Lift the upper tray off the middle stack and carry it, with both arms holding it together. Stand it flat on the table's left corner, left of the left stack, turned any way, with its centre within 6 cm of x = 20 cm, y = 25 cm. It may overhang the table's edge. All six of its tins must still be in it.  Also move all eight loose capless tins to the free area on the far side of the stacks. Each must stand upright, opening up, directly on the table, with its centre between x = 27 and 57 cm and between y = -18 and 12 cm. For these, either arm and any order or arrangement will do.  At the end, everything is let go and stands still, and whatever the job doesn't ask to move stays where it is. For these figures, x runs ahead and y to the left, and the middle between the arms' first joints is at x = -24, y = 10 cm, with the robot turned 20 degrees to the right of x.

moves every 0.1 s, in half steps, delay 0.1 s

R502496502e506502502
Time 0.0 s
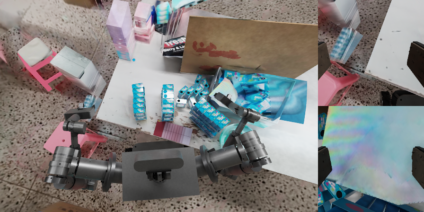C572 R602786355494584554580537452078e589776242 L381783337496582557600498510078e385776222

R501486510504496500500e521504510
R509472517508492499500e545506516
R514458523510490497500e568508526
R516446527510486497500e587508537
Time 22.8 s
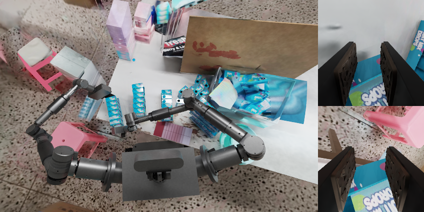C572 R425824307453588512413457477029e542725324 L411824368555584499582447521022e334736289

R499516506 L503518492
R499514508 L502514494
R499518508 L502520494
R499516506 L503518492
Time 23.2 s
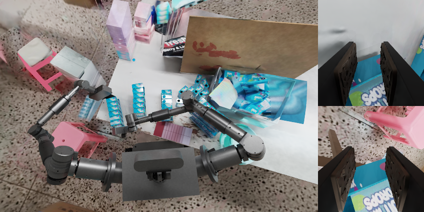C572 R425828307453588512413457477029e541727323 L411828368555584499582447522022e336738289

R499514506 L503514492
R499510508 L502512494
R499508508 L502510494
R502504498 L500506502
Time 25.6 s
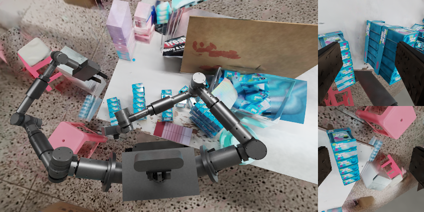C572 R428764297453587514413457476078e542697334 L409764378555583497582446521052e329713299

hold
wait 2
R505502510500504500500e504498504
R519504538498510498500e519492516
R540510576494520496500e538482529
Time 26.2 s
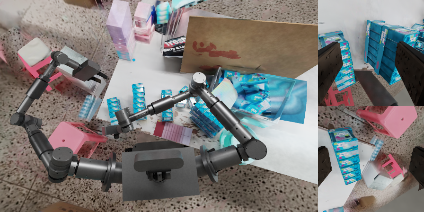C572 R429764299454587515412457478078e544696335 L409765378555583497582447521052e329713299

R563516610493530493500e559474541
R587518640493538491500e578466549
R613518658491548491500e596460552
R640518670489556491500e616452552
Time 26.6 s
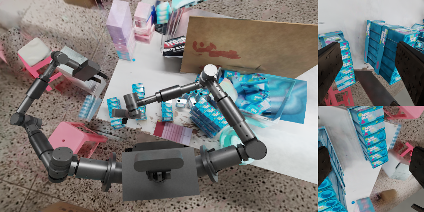C572 R445768325463591520408462503078e557690343 L409765378555583497582447521052e329713299

R668516675485562491500e633446545
R692510675485570493500e648442535
R711506658484576495500e657442519
R733500642482580495500e664440502
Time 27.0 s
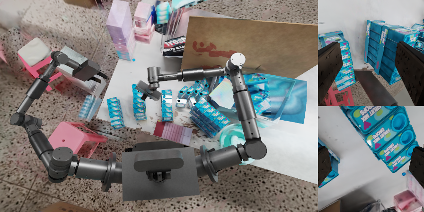C572 R482771361480595524419470551078e586679352 L409765378555583497582447521052e329713299

R741494621482582496500e666438484
R743490593484584501500e663440466
R739488564484586503500e657444449
R727484541484584503500e644450436
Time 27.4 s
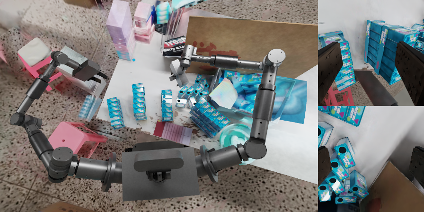C572 R533771383495598518465481592078e619667347 L409765378555583497582447521052e329713299

R707482517486580505500e629456427
R683484497487574507500e613462421
R658486485487566507500e595468422
R632488481489558507500e576474426
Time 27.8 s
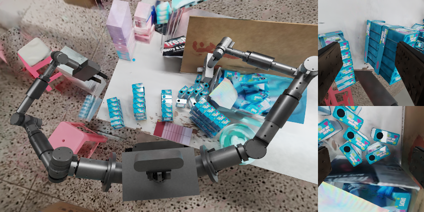C572 R575768386498600508523493597078e645658333 L409765378555583497582447521052e329713299

R602488481491546507500e560480437
R572490482494534505500e542488451
R541496487498520504500e524494472
R514498497500506502500e509496489
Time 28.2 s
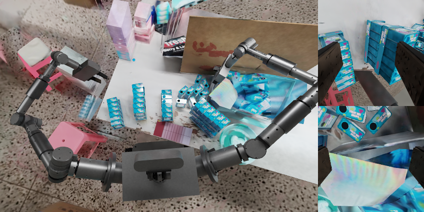C572 R594766382495600503551499586078e657654321 L409765378555583497582447521052e329713299

hold
hold
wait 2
L491484507
L483468515
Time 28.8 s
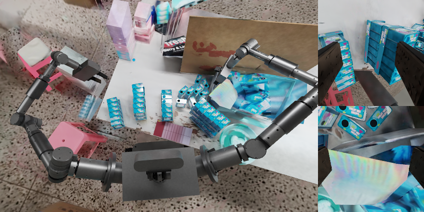C572 R595766381495600503553500585078e658654320 L408765378555583496582447521052e330712300

L479454532500504500500
L480444548500508500500
L485442557500516500500
L487444557502522500500
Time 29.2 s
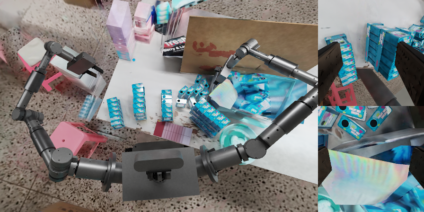C572 R595766381495600503553500585078e658654320 L403755386555584493583447518052e333708306

L495466534502514500500
L503488510
hold
hold
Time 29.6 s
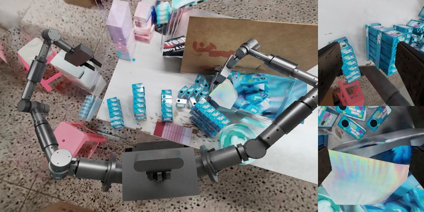C572 R595766381495600503553500585078e658654320 L402749392554584490584447510052e341705314

hold
L514508503502504500500e506504504
L553530511506514499500e526510520
L605556519514528499500e555520539
L655578519520540502500e582526553
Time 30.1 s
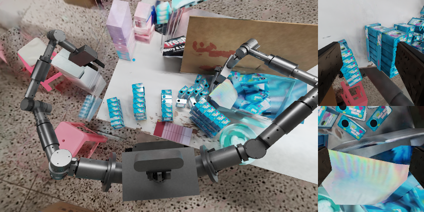C572 R595766381495600503553500585078e658654320 L409754393553584488585447502052e345706317

L702594511526552502500e609528561
L731600495534564503500e631528559
L753602473538574503500e650524553
L767600446540580501500e665520542
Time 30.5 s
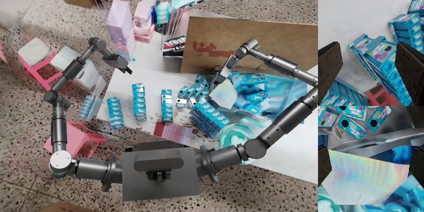C572 R595766381495600503553500585078e658654320 L453775394546588487576453455052e369712328

L761590426544582500500e665516524
L751584403546584500500e666512508
L726572389542580500500e655508495
L692562386538572499500e638506484
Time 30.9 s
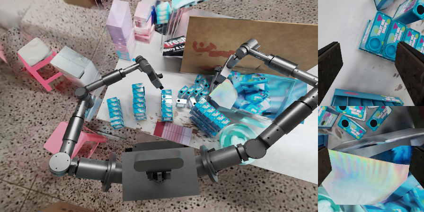C572 R595766381495600503553500585078e658654320 L507794378539592490532477408052e403715333

L655548395532562497500e612504477
L612536415524546498500e582502479
L563520447514526499500e549500486
L524506480506510501500e519500494
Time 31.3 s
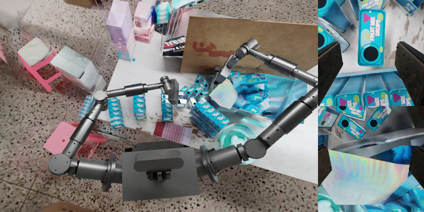C572 R595766381495600503553500585078e658654320 L536803358537593495492498400052e424716330

hold
hold
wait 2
L502512502
L505522506
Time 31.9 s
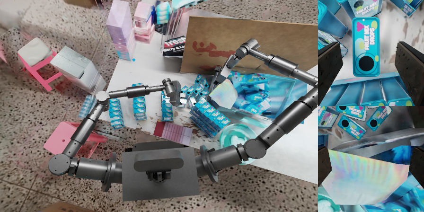C572 R595766381495600503553500585078e658654320 L538804357537593496489500401052e427716329

L505522506500498500500
L504524502
L504528498
L504528496
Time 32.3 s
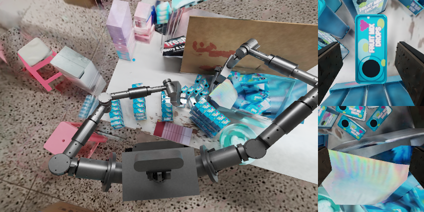C572 R595766381495600503553500585078e658654320 L539809359537593497490500400052e429718327

L506526499
L506528499
L506530497
L504522498
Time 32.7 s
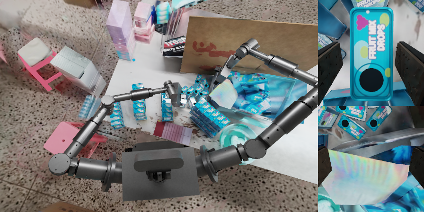C572 R595766381495600503553500585078e658654320 L540815359537593497490500401052e432721325

L502510500498500500473
L500502500498500500473
L500500498500500500490
L500500500500500500494
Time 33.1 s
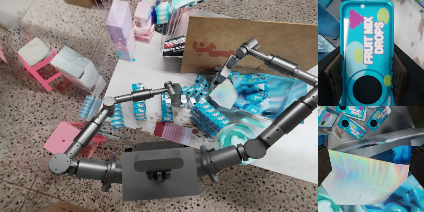C572 R595766381495600503553500585078e658654320 L540817359537593496490500401031e433722324

L500500500500500500494
L500500498500500500494
L498480500500500500504
L498460502
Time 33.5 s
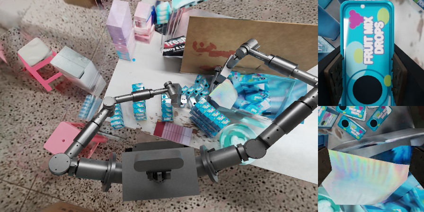C572 R595766381495600503553500585078e658654320 L540816358537593496490500401031e433722325

L498436504502496500500
L496416504502492500500
L492408505500486500500
L485410507500482500500
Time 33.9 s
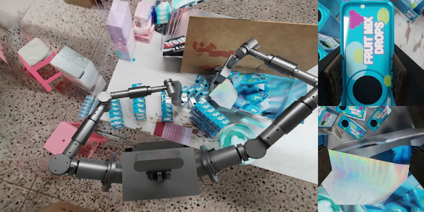C572 R595766381495600503553500585078e658654320 L540802358537593498495499400031e428715329

L471416514502482500500
L460420521502482500500
L475454516500490500500
L494488505
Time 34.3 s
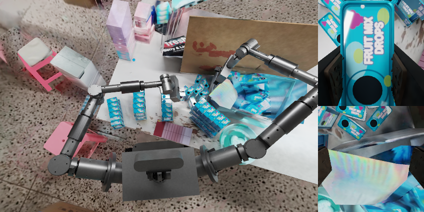C572 R595766381495600503553500585078e658654320 L534785361537593503508500400031e419706333

hold
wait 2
L478500544500490496500e478512502
L410510661501462488500e429544504
L290544775501428486500e378578496
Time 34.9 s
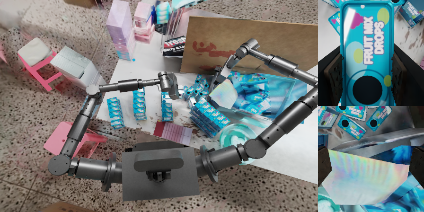C572 R595766381495600503553500585078e658654320 L530784370539592506515500401031e415707334

L338540681499452494500e416554493
L259576668496444500500e405560480
L319556621498458498500e427546484
L200602629495444508500e400554468
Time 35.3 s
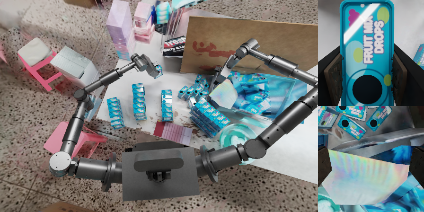C572 R595766381495600503553500585078e658654320 L487795413537590522555498416031e395720332

L303570576496462504500e436538477
L251586553495458510500e424538468
L276578535496462506500e433536466
L366546513496478506500e461518481
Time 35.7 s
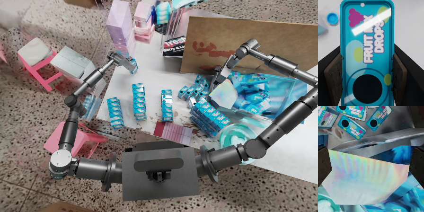C572 R595766381495600503553500585078e658654320 L436812430525592530578499438031e381728327

L480512498
hold
hold
hold
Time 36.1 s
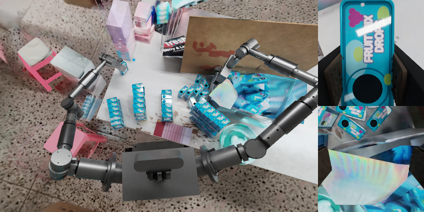C572 R595766381495600503553500585078e658654320 L426816430521593530582500442031e376730325

L496506498
L493512493
L496508496500500500516
L498504498500500500516
L500500500500500500505
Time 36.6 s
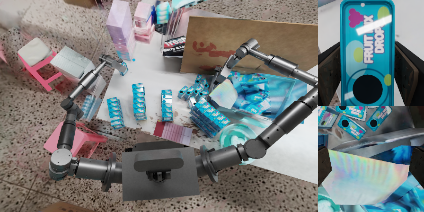C572 R595766381495600503553500585078e658654320 L426817430522593530582500442044e376731324

hold
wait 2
L504474502
L505448506
L500438504
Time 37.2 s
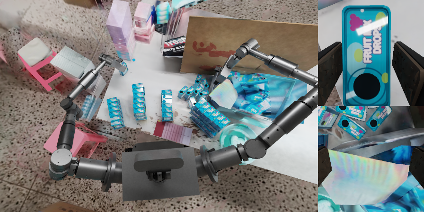C572 R595766381495600503553500585078e658654320 L426814430522593530582500442047e375730324

L496434498500496500500
L496462498
L498490502
hold
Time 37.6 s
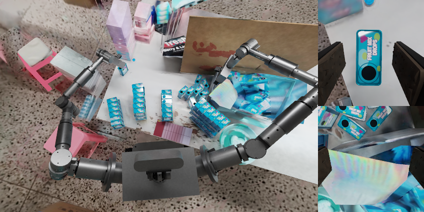C572 R595766381495600503553500585078e658654320 L426803431522593531583500444047e371726325

hold
L529502494e512502503
L610508479498506498500e549504514
L709510453496512498500e598504524
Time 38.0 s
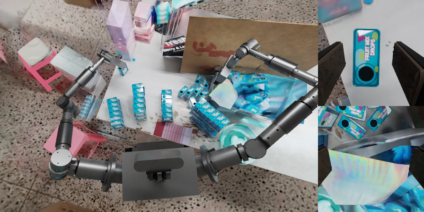C572 R595766381495600503553500585078e658654320 L431804429521593530583499444047e375726326

L784504420496514498500e640500526
L823500381498518498500e665496516
L693498422500514498500e600496504
L678494407502514500500e601492496
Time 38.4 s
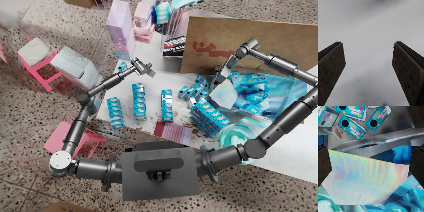C572 R595766381495600503553500585078e658654320 L486805412526593526576496435047e402726329

L737494355502514502500e642486484
L750492322504520502500e651484471
L679494353506516502500e615486470
L604496406504510500500e568490478
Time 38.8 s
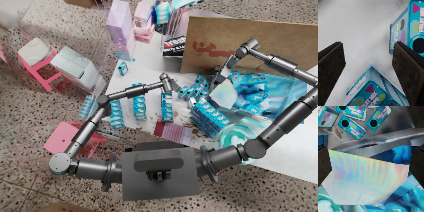C572 R595766381495600503553500585078e658654320 L531804382528593525569498428047e426724326

L537496465e525496492
L504498496
hold
hold
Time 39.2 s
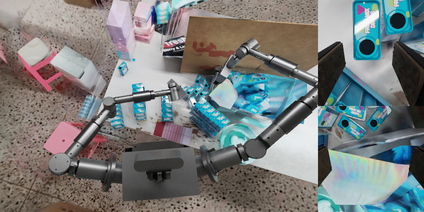C572 R595766381495600503553500585078e658654320 L539804374528593525567499426047e433723324

hold
L502502500
L502504502
L500504502
L500504500
L500506502
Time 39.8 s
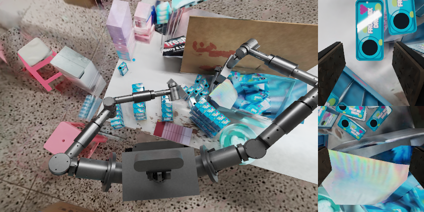C572 R595766381495600503553500585078e658654320 L539805375528593525568500427047e433723324

L502506502
L502504502
L500504502
L500504502500498500500
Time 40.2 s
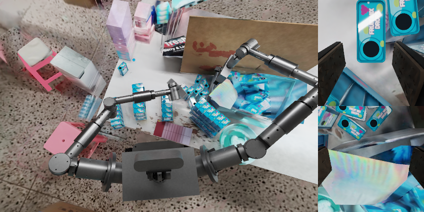C572 R595766381495600503553500585078e658654320 L539805376528593525568500426047e434723323

L502504502
L502504502
hold
hold
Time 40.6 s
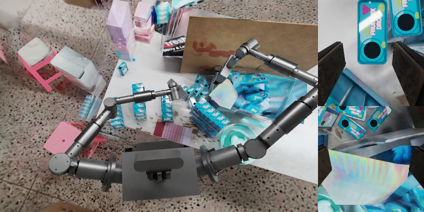C572 R595766381495600503553500585078e658654320 L539806376527593526568500427047e435724323

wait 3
L500502498
L502504498
L502504498
L502504496
L502502496
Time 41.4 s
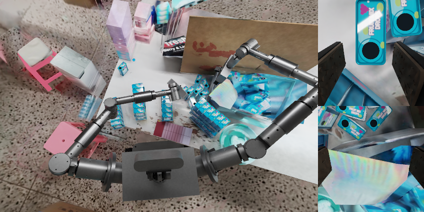C572 R595766381495600503553500585078e658654320 L539807376527593526568500427047e435724323

L502504498
L502506500
L500504498
L500504498
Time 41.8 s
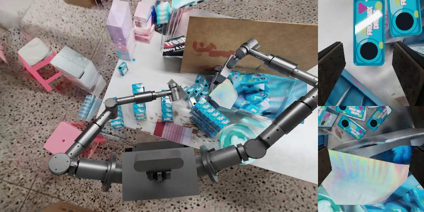C572 R595766381495600503553500585078e658654320 L540808375527593525568500427047e435724322

L500506500
L500506500
L500506500
L500506500
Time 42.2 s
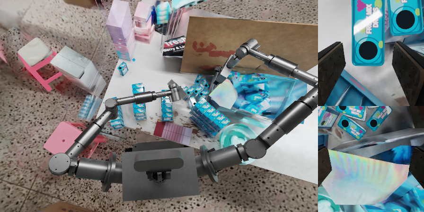C572 R595766381495600503553500585078e658654320 L540809375528593525568500427047e435725322

L500504498
L500504498
L500506500
L500504500e502492502
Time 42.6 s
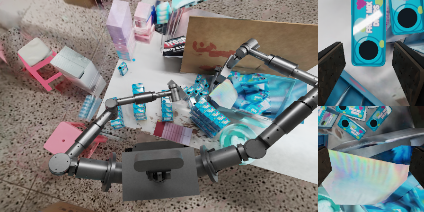C572 R595766381495600503553500585078e658654320 L540810375527593525568500427047e436725322

Le502490504
hold
hold
hold
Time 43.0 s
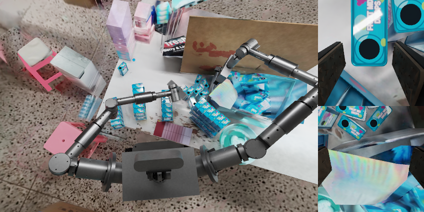C572 R595766381495600503553500585078e658654320 L539811375527593525568500427047e436724322

hold
L500512500
L500524500
L502528498
L500530498
L500526498
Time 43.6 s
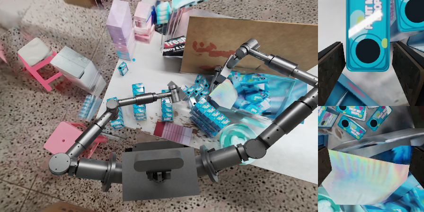C572 R595766381495600503553500585078e658654320 L540815375528593526568500427047e437726321

L500514500500500500478
L500502500500500500478
L500500500500502500493
L500500500500500500494
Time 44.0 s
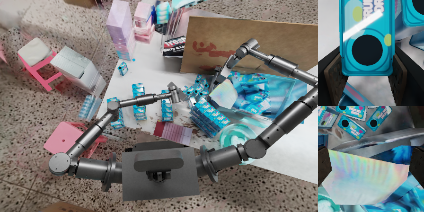C572 R595766381495600503553500585078e658654320 L540817375528593525568500427031e438727320

L500500500500500500494
L500500500500500500494
L498480502500500500504
L498460502
L489436513500494500500
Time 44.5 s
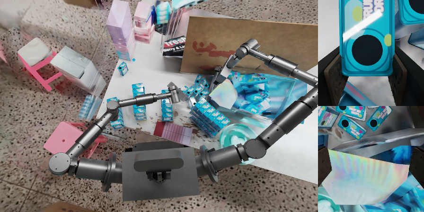C572 R595766381495600503553500585078e658654320 L539815375528593525568500427031e437726321

L480416522500490500500
L473412532502484500500
L469416538502476500500
L480452522500486500500
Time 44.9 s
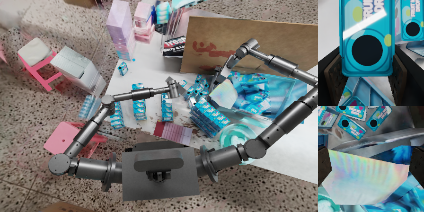C572 R595766381495600503553500585078e658654320 L535799380525593528575500434031e432719326

L495486508
hold
hold
hold
